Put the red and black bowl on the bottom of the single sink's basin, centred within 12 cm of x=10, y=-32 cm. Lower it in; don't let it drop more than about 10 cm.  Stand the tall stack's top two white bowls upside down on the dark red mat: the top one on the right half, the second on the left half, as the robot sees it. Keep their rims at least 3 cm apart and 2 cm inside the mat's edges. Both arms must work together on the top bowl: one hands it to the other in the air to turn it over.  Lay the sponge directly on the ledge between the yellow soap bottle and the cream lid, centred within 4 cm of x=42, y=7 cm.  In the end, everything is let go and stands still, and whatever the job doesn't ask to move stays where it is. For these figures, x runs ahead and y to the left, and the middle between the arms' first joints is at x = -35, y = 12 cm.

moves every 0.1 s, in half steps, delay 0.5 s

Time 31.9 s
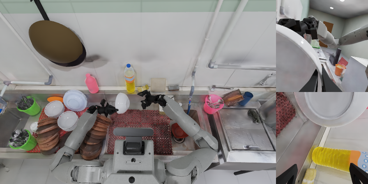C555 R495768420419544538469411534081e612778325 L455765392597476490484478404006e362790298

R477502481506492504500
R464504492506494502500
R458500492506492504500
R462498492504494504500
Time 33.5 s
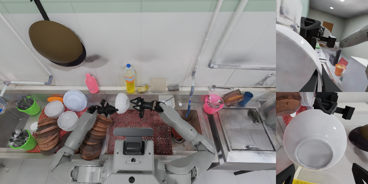C555 R480763402405520522480402504087e608785321 L455765392597476490484478404006e362790298

R492508504500500498500
R485516509
R483516509498500498500
R488512507
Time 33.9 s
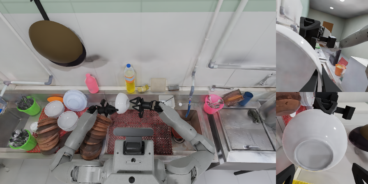C555 R479763403405520523480402504087e607786321 L455765392597476490484478404006e362790298

R492508506
R492508508500500498500
R490510507
R490508507
R494506504500500498500
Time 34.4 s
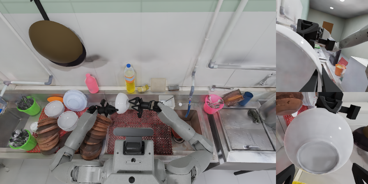C555 R477765404405522522479402505087e606787322 L455765392597476490484478404006e362790298

R496504500
hold
hold
hold
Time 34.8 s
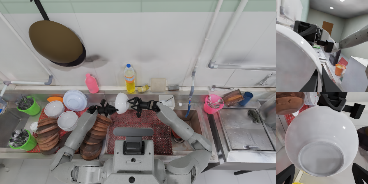C555 R475768406405523523478403505087e604788324 L455765392597476490484478404006e362790298

hold
R494500504
R488502505
R484502505
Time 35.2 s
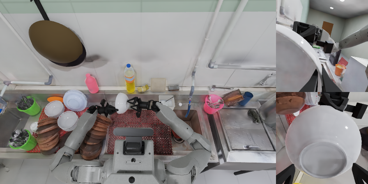C555 R474768406405524522477403505087e603788324 L455765392597476490484478404006e362790298

R486504503
R488504503
R488504505
R488504505
R492502502500500500460
R496500500500500502460
R498502498500500500460 L502504500
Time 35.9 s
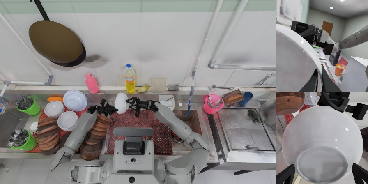C555 R472768406405523522477403505087e601789325 L455765392597476490484478404006e362790298

R498502498500500500460
R498502500500500500460
hold
hold
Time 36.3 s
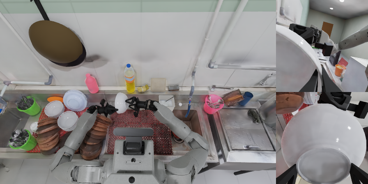C555 R470769408406523523477403505079e599789326 L455765392596476490484478404006e361790298

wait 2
L502502500500500500540
L500500500500500500540
R500496500 L478506503500500500532
R504486502 L452514507500500500511
R510486499500502498490 L429518510502496506500
R520498497496502492490 L419522510501492512500
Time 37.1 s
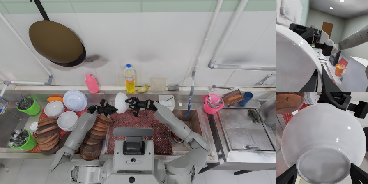C555 R470769408406524523477403505079e599789326 L455765392596476490484478404010e361790298

R523506491495502490490 L424524504501494516500
R537520488493504480490 L424522500505492522500e459460472
R547528483490506471490 L422516500508488529500e454450467
R537518484493504480490 L442514497507490522500
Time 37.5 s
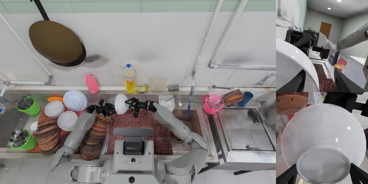C555 R470772408406526523475403506079e599789326 L451764392596475488483481403045e360789297

R539516486493504480490 L444514493505492524500
R547526483489506473490 L436514493506490528500
R537520482491504477490 L446518493505492524500
R541518486491504479490 L438514497507492526500
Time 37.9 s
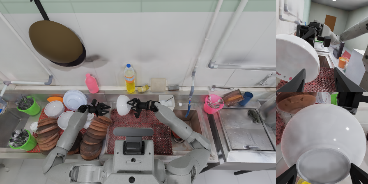C555 R475775406410538524464407512079e603787326 L436766393599486492490484402045e353782293

R549526485489506473490 L432516496508490529500
R539522484491504477490 L442522493505490524500e476460469
R537520484493504478490 L440524493505492524500e482466469
R545524484491506473490 L440528493505492522500
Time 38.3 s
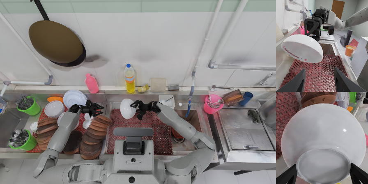C555 R483780402419554523450416519079e609782325 L424766391600503497498489401045e344771288

R531516490493502482490 L456532492499494518500
R518506493497502490490 L468526492497496514500
R530514492495504484490 L452524495503494518500
R545528482489506473490 L430526496507492526500
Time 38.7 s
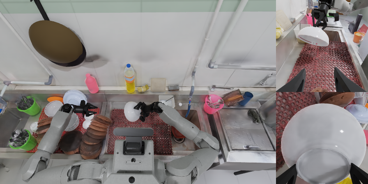C555 R491785399430568522438427527079e613777324 L412766392598520505505497400045e338761283

R543526484491504475490 L436530493505492524500
R543522488491504477490 L436538491503494524500
R545522486491504475490 L432540490503494524500
R543524484491506475490 L434538492503492522500
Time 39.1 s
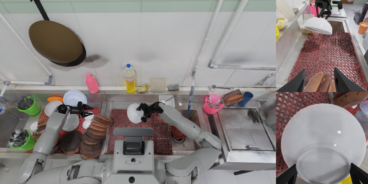C555 R497788397439577520430436532079e616774325 L404769390595531509509501400045e336757279

R543522486491506475490 L432536494505492522500
R545524484491504473490 L430540492505494524500
R545524486491504473490 L428540492503494524500
R545524488491506475490 L430538492503494524500
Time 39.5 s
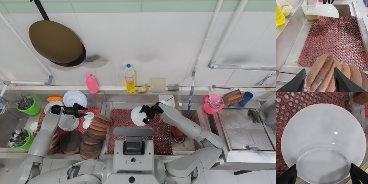C555 R506795394456588515421453539079e617772325 L390773389586548515511510401045e335755274

R547526487489506473490 L428538492505492524500
R549526487491506473490e513468511 L430536492505492522500
R547540489491506473490e515466511 L430540490505494524500
R550546493491506473490 L430540490505494526500
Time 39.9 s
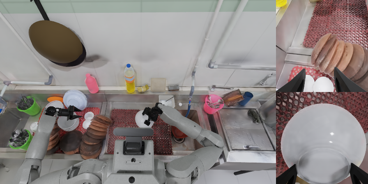C555 R514800390471595510416470544079e618770326 L377778389576561521513518402045e336755269

R548546495493506476490 L439538489503494524500
R532560496495504484490 L445536487501496522500e501496480
R518572495496502492490e504494498 L447538485501498524500e501498480
R510578493e504494500 L447540483501496524500
